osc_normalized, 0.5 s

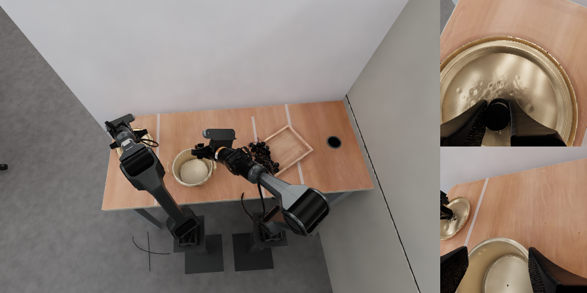R 271 76 155, 57 47 -67, 21 -87 -44, 59. L 382 405 29, 34 16 -93, 44 -90 0, 22. Camera -161 18 995, 46 0 -89, -4 -100 -2

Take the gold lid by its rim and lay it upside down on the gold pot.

[-0.088, 0.074, 0.157, 0.289, -0.272, 0.065, -0.19, -0.005, -0.003, 0.337, -0.156, -0.122, -0.002, 1.00]
